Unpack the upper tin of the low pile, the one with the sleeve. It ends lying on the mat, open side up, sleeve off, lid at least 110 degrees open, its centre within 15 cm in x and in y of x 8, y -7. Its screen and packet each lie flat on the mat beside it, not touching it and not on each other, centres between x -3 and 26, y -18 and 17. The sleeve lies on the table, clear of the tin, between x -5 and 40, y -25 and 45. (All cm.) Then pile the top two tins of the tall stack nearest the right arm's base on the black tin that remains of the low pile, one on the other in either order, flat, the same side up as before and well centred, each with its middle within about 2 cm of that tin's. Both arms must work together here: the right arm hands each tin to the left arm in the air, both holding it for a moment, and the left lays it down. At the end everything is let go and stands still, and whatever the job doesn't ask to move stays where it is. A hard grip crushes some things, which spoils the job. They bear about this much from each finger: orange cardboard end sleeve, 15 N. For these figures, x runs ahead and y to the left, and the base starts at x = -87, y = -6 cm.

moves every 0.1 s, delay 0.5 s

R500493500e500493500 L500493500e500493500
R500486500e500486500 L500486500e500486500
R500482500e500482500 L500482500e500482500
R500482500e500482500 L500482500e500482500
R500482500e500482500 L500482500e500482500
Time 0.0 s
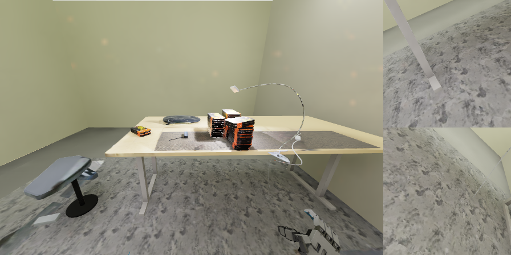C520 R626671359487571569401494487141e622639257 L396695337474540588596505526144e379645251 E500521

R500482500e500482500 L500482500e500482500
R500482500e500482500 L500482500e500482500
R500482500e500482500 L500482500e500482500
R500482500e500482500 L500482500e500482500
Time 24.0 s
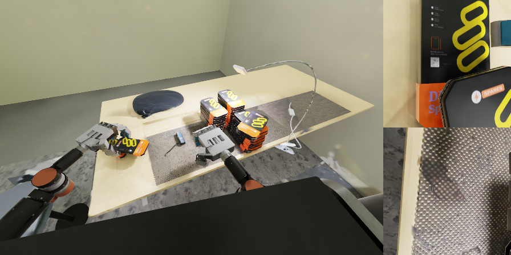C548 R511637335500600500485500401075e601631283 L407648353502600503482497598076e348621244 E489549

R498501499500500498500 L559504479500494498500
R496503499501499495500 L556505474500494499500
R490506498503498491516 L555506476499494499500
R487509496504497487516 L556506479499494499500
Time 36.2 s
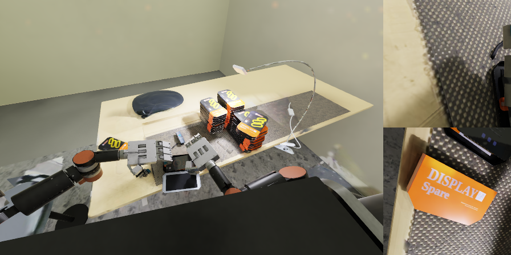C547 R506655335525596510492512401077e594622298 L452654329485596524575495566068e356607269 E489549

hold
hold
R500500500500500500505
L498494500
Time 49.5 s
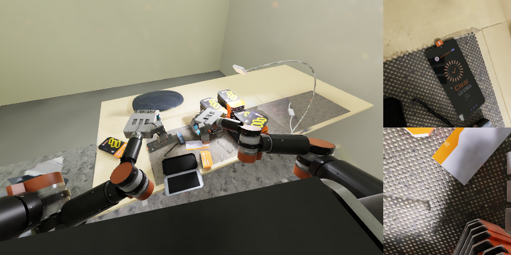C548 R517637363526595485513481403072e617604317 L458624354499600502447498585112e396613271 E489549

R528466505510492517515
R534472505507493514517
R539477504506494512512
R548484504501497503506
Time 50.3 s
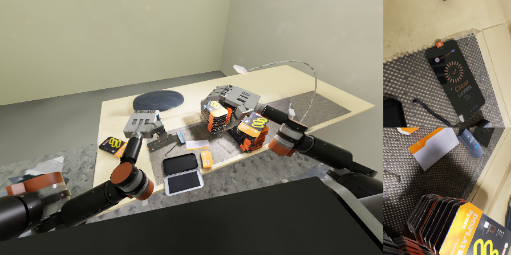C548 R537604365479597515537522410118e647608300 L458624354499600502447498585112e396613271 E489549

R559500505497501492500
R541500504498500494500e513485486
R525500503499500496500e504498493
R511502502
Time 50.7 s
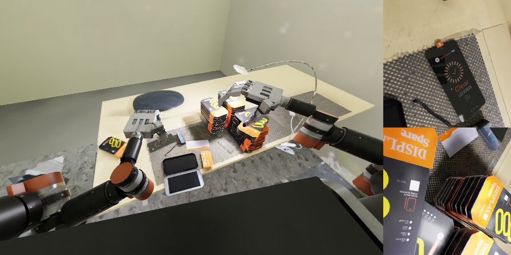C548 R562602364489599506541510409120e665592294 L458624354499600502447498585112e396613271 E489549

R503500501
hold
hold
R504502504
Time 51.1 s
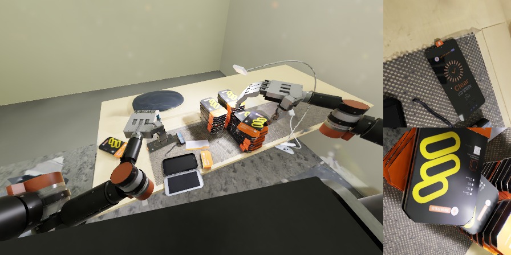C548 R580603365498600501541502409120e673580288 L458624354499600502447498585112e396613271 E489549

R508505507
R516511514
R522517520499499500500
R516519515
R508519508e494516501
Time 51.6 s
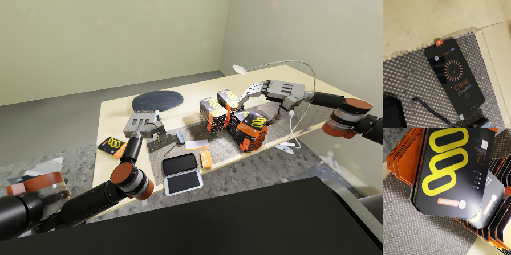C548 R581603366499600502541502409120e674581288 L458624354499600502447498585112e396613271 E489549

R503516502e495516499
R500514500
R499508500500500500493
R499502500500500500493
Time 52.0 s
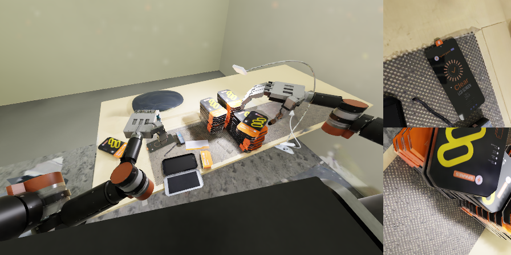C548 R589609372499600501542502409120e672583288 L458624354499600502447498585112e396613271 E489549

R500500500500500500487
R500501500500500501493
R500501500500500501487
R500500500500500500487
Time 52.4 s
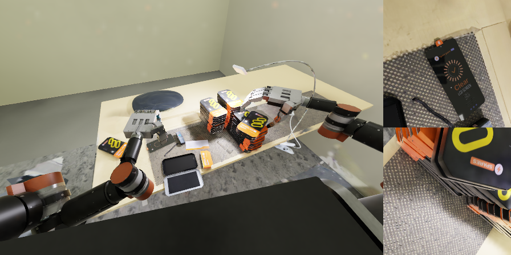C547 R589615373499600501542502409114e671587288 L458624354499600502447498585112e396613271 E489549

R500500500500500500488
R500500500500500500491
hold
R500500500500500500507
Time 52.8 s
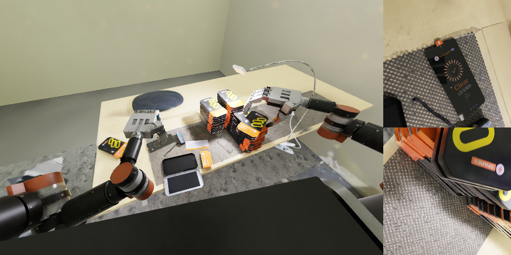C547 R589615373498600501542502409090e671588288 L458624354499600502447498585112e396613271 E489549

R500493500500500500505
R500486500500500500505
R501483500500500500505
R501483500500500500505
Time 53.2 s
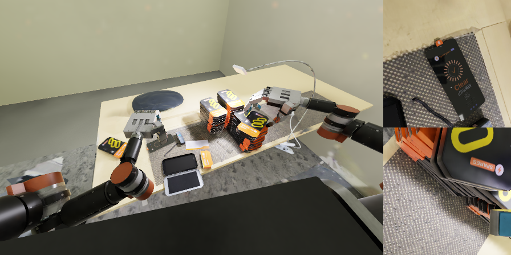C548 R589615373498600501542502409076e671587288 L458624354499600502447498585112e396613271 E489549

R500490501501500500505
R500497501501500500505
R500499500500500500505
R500499500500500500505
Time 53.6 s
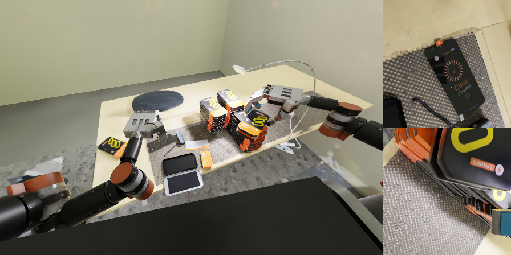C548 R589611373498600501542501409076e671586289 L458624354499600502447498585112e396613271 E489549

R500500500500500500505
R500500500500500500505
R500499500500500500505
R500499500500500500505
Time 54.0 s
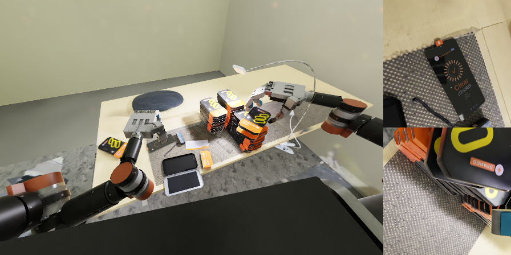C548 R590608373498600501542502409076e672584289 L458624354499600502447498585112e396613271 E489549

R500500500500500500505
R500500500500500500505
R492500499500500500505
R484500498500500500505
R466500495500501500505
R452500492500502500505
R441499490500502500505
R435499490500502500506
R433499489501501500506
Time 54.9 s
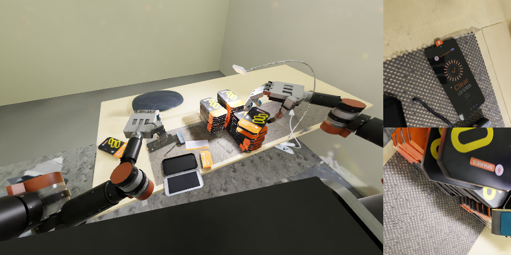C548 R586608373498600501542502409076e670585291 L458624354499600502447498585112e396613271 E489549

R434500489501501500505
R436504489500502500505
R438509489500502499505e459493534
R441517487501509499505e452496532
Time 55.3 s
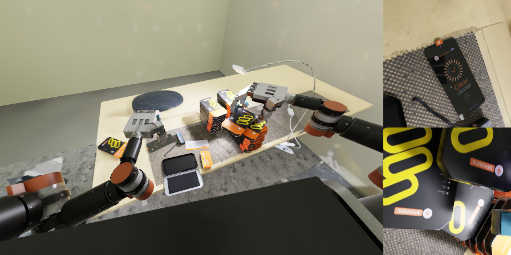C548 R562608370498600501538501407076e664587299 L458624354499600502447498585112e396613271 E489549

R445523488502517498505
R447531485501519498506
R449537484501520499506e416544500
R449534486501516499505e419546486
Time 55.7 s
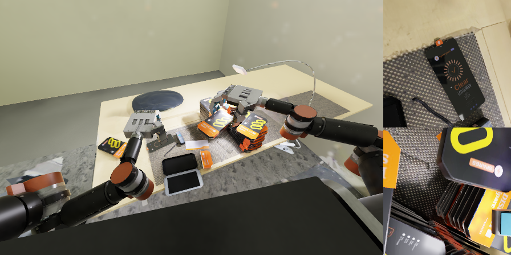C548 R535611367499600501534501406076e647587313 L458624354499600502447498585112e396613271 E489549

R447529488499513500505
R450519495500509500505
R451512499500504500505e445509481
R465506501500502500505e462508482
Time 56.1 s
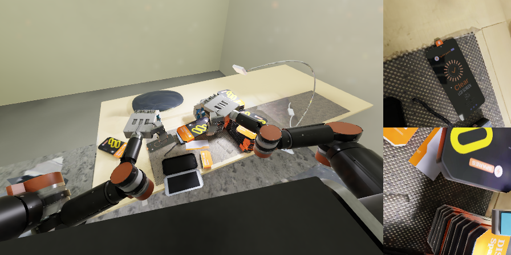C548 R513623364503600505505505400076e620592322 L458624354499600502447498585112e396613271 E489549

R477504499500502500505
R489502500500501500505
R497500499500500500505
R500499500500500500506
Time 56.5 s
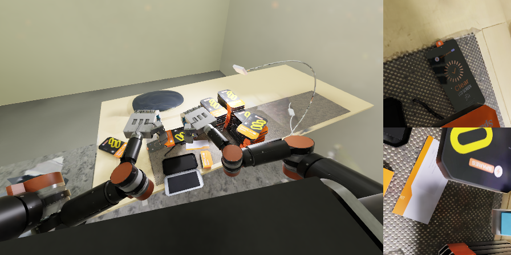C547 R492632363504600504491504401076e593602317 L458624354499600502447498585112e396613271 E489549

R500499500500500500506
R500500500500500500505
R500500500500500500505 L504506502501501499500
R500500500500500500505 L507512504
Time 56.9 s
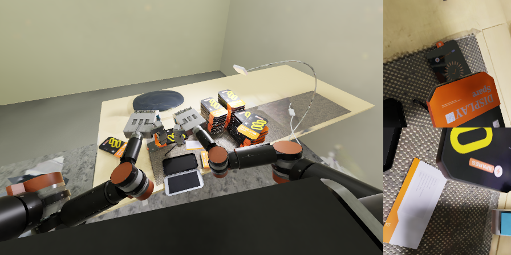C547 R487634363503600504489504401076e585603314 L458624354499600502447498585112e396614271 E489549

R500500500500500500505 L508520505501501499500
R500500500500500500505 L510525506502501499500
R500500500500500500505 L504522503
R500500500500500500505 L500516500
R500500500500500500506 L500509500500500500493
R500500500500500500506 L500503500500500500493
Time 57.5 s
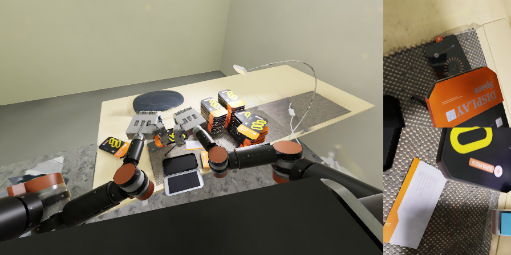C547 R487633363503600504489504401076e585603314 L461628356502600504448498586113e396614270 E489549

R500500500500500500505 L500501500500500500487
R500500500500500500505 L500501500500500500487
R500500500500500500505 L500501500500500500487
R500499500500500500505 L500501500500500500487
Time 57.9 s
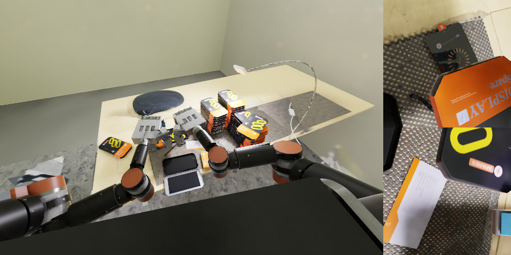C547 R487633363503600504489504401076e585603314 L462635356501600505448497586113e396616269 E489549

R500499500500500500505 L500500500500500500487
R500500500500500500505 L500500500500500500493
R500500500500500500505
R500500500500500500505
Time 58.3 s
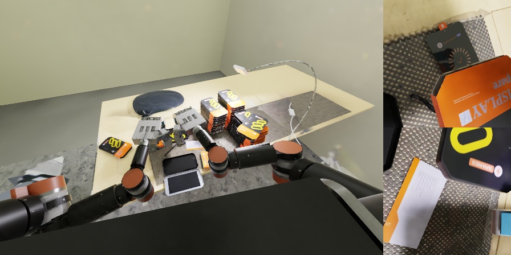C547 R487633363503600504489504401076e585603314 L462636356502600505449497586090e396616268 E489549

R500499500500500500505
R500499500500500500506
R500500500500500500506
R500500500500500500505
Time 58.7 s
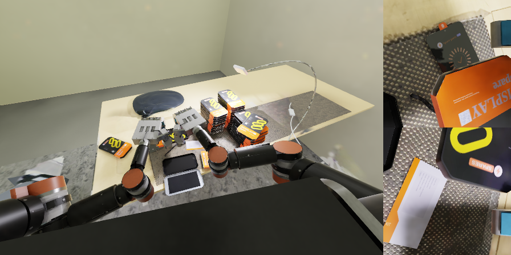C547 R487634363504600504489504401076e585603314 L462636356502600505449497586077e396616268 E489549

R500499500500500500528
R500499500500500500528
R500499500500500500531
R500499500500500500524
R505493502500500500511e505506497 L497500498
R511487504e509507499 L495500496
R525477504500496502500 L493500496
R538467504502491503500 L491500496
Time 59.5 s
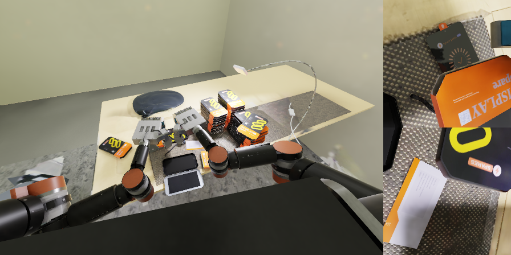C547 R487633363503600504489504401104e585604314 L462636356501600505448497586076e396616268 E489549

R549462503504486505500 L475501498499505500500
R555460501505482507500e586504500 L460502501498509501500
R560464502505481507505e589503487 L447502504498511502500
R561468501505481507505 L442503505498512501500
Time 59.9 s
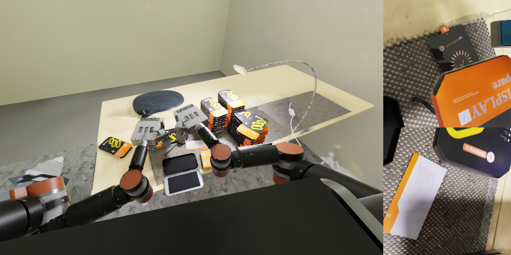C547 R492627364503600504492504400115e594605314 L460636355502600505448497586076e391616268 E489549

R564477504502487503500 L439503506499512502500
R566486506499493499500 L439503506499512502500
R567493506498495497500 L439505506499512502500
R569500507498497495500 L439506506499512502500
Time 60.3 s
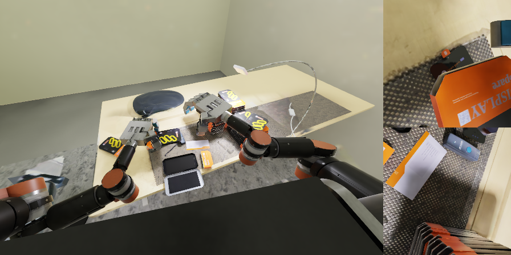C548 R513611363491599510518512402116e624604314 L446637355501600502460499592076e374615267 E489549

R570504507497498495500 L438508505500512502500
R570504507497497495500 L439510505501512501500
R565504506497497495500 L439513505500511500500
R559503506497498496500 L441512505500511499500
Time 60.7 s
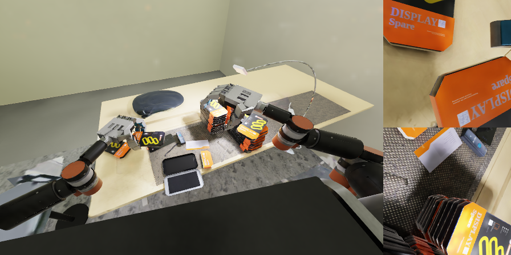C548 R540604363489599509534512407119e653598303 L421639358500600500479500598076e348608262 E489549

R541502505498499497500 L446510505501511499500
R525501503e505499492 L450508505501510499500
R511500501e501503496 L465505504501507499500
R503500501 L479501504501504500500
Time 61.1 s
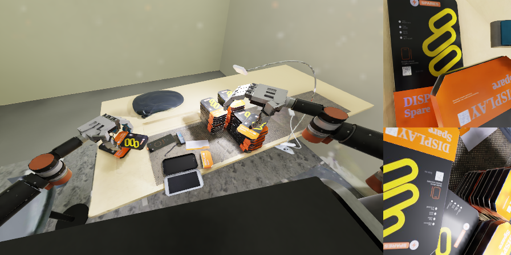C547 R569606364496600503540505408119e668590291 L396643361498600500499500600076e340609254 E489549

L491500502
L498499501
hold
hold
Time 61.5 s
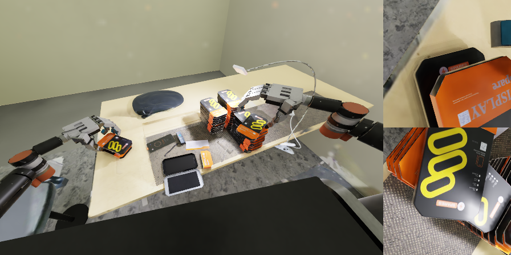C547 R582606365498600501540502408119e673586286 L376648363499600502514498599076e341608258 E489549

R504503504 L501506500
R507505507 L502513499499499499500
R515510514 L502512499
R522515520500499500500 L501510499
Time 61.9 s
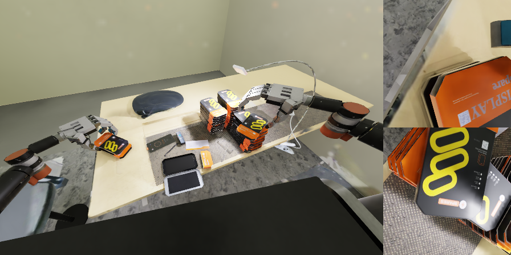C547 R582606365498600501540502409119e672587286 L373648363498600502515498599076e342606261 E489549

R515517515499499500496 L500505500
R508518508
R503516503 L500499500501500500526
R500513500 L500499500501500500526
R500507500500500500487 L500499500500500500530
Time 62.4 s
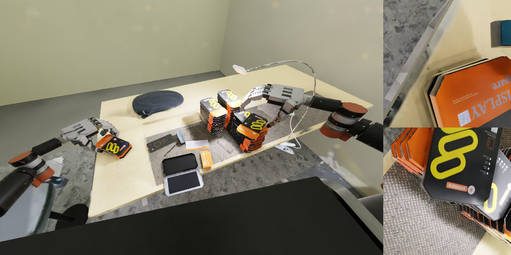C547 R588611371499600502541502409119e672588287 L374652363499600502514499599076e344607261 E489549

R500503500500500500493 L500499500500500500524
R500502500500500500487 L500492500500500500512
R500502500500500500487 L500484500
R500501500500500500487 L500482500
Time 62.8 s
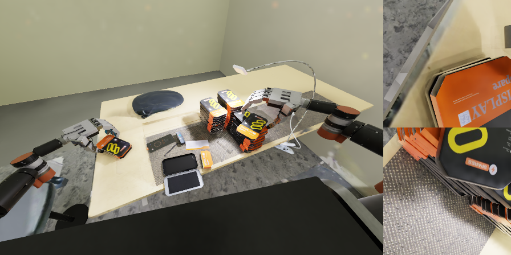C547 R590617373499600501541502409114e670591287 L374653363499600502514498599091e344607261 E489549

R500501500500500500487 L499482500
L499490500
R500500500500500500506 L500497500
R500500500500500500505
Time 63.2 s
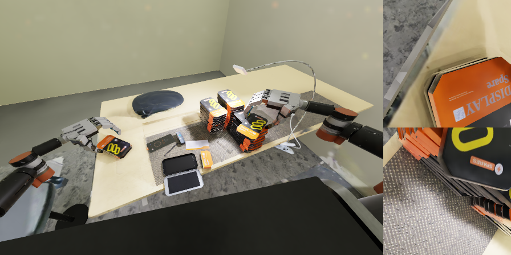C547 R590619373499600501541502409086e670592287 L374649363499600502514498599112e343607261 E489549

R500500500500500500505
R500493500500500500505
R500486500500500500505
R500483500500500500505
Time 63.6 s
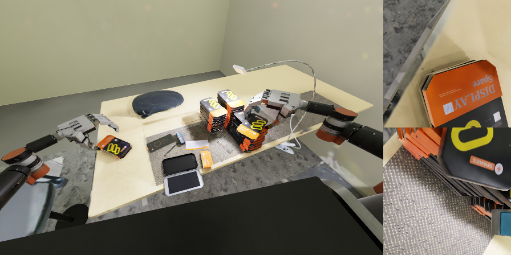C547 R590619373499600501541502409076e670592287 L374645363499600502514498599112e340605260 E489549

R500483500500500500505
R500490501501500500505
R501497501501500500505
R500499500500500500505
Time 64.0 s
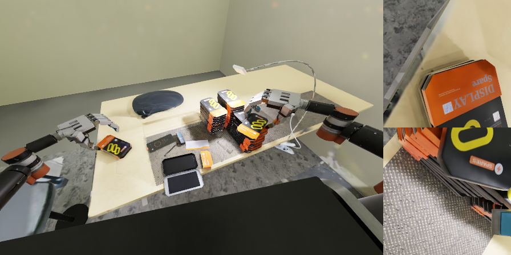C547 R590616373498600501541501409076e670591288 L374645363499600502514498599112e340605260 E489549

R500499500500500500505
R492499498500501500505
R484499497500501501505
R466499493501501501505 L506498500501499500500
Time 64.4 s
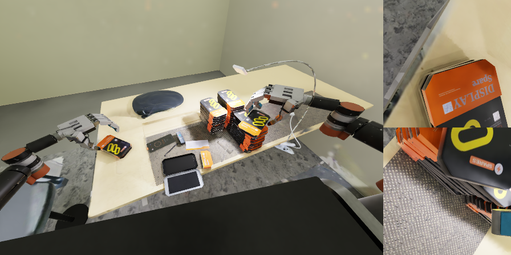C547 R590612373499600501542502409076e671589288 L374645363499600502514498599112e340605260 E489549

R450499490501501501505 L513495499502497499500
R440498487501501502505 L527489497503493498500
R435497486502502502506 L540485496505491497500
R433497485502501502506 L548483494506490496500
R433497486501501502505 L552481494506489495500
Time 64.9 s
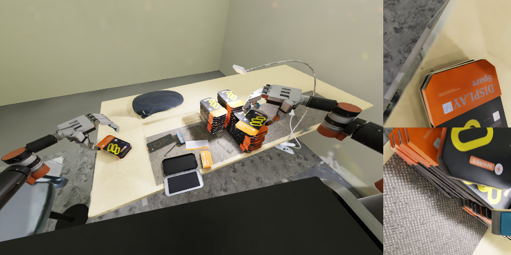C547 R583612372498600502539503408076e669590290 L375644363499600503514498599113e340607258 E489549

R435501487501502501505 L553481494507489495500
R436504487502501501505 L554481494507489496500
R440512488500507501505 L555484496504488496500
R444519489498515500505 L555485499502488497500
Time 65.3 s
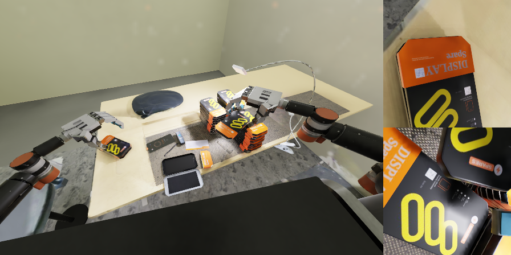C548 R556611367496600504537506407076e660594299 L390638362503600509500491600113e343614250 E489549

R448527489497518499505e432519517 L558487501498488499500
R450532490496519499505 L561489503494488500500
R451530492496517499505 L560489495492489501500e548491538
R450526494497514499505 L559489487492489500500e560493526
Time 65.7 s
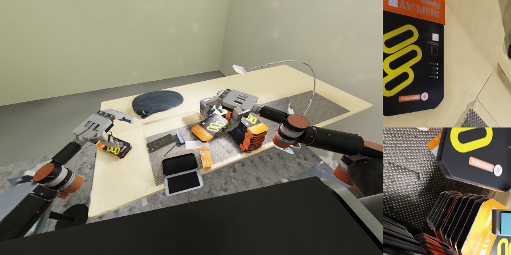C548 R529614364495600506529507405076e642598311 L412631359506598519480483596113e355623247 E489549

R450518498499509500505e436511486 L554490489494489501500
R450512500500504500505e445505485 L550492492494489500500
R464508500500502500505 L536495495495493500500
R477503500500501500506 L523496497497497500500
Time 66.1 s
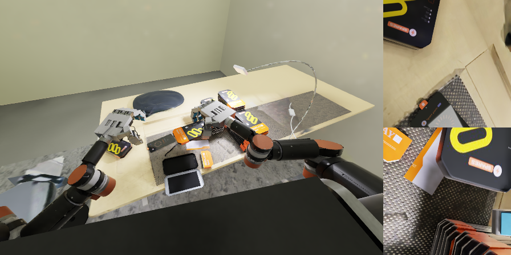C547 R509627362498600502500502400076e614605315 L436627358502599512462490592114e376625255 E489549

R489501501500501500506 L510498499e506492508
R497499500500500500505 L503499500e497495507
R500499500500500500505
R500499500500500500505
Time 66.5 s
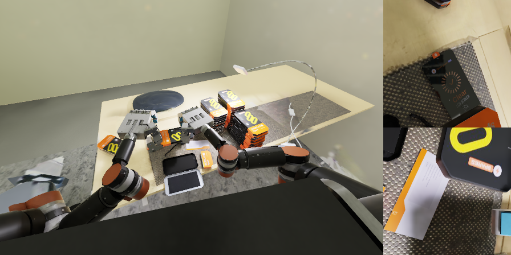C547 R490633363498600501491501400076e592609312 L455624354499600503449497586115e398621261 E489549

R500499500500500500505
R499499500500500501505
R500500500500500500505
R500500500500500500505
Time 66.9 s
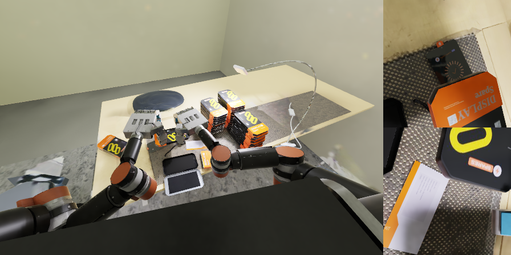C547 R487633363498600501490501400076e587608311 L458624354499600502448498585115e403619263 E489549

R500500500500500500505
R500500500500500500505
R500500500500500500505
R500500500500500500505
R500500500500500500505
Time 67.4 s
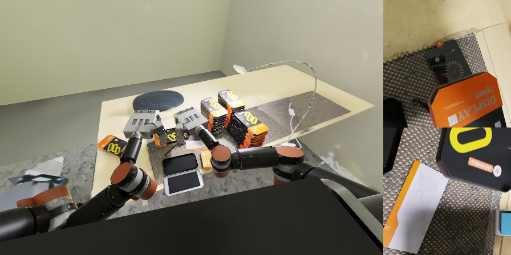C547 R487633363498600501490501400076e587608311 L458624354499600502448498585115e403619263 E489549

R500500500500500500505 L504505502
R500500500500500500505 L508510505
R500500500500500500505 L510517506500501501500
R500500500500500500505 L511522506e498496506
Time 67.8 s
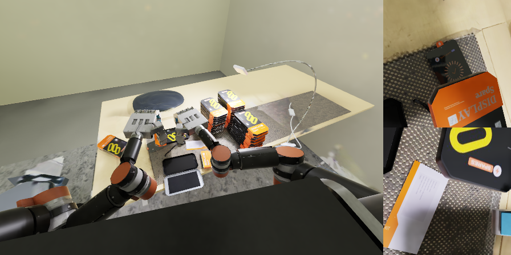C547 R487633363498600501490501400076e587608311 L458624354499600502448498585115e403619263 E489549

R500500500500500500505 L506519503e495496506
R500500500500500500505 L500514501
R500499500500500500505 L499508500500500501493
R500499500500500500505 L500503500500500501493
R500500500500500500506 L500501500500500500487
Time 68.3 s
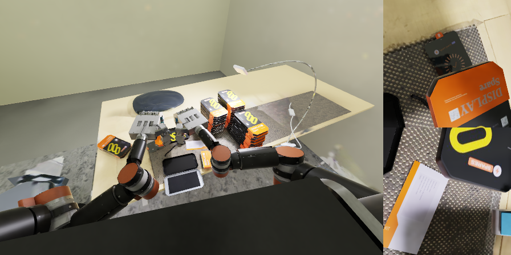C547 R487633363498600501490501400076e587608311 L462631356500600502448498586115e403619263 E489549

R500500500500500500506 L500500499500500500487
R500500500500500500505 L500500500500500500487e496497505
R500500500500500500505 L500500500500500500487e496496505
R500500500500500500505 L500499500500500501487
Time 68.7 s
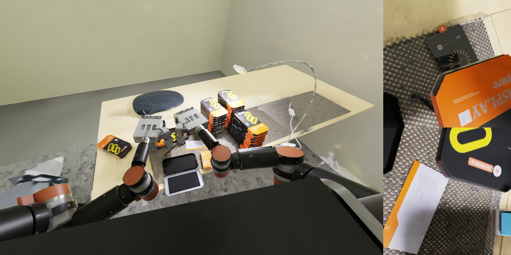C547 R487633363498600501490501400076e587608311 L462635356498600502448497586106e402618264 E489549

R500500500500500500506 L500500500500500500493
R500500500500500500506
R500500500500500500505
R500500500500500500505
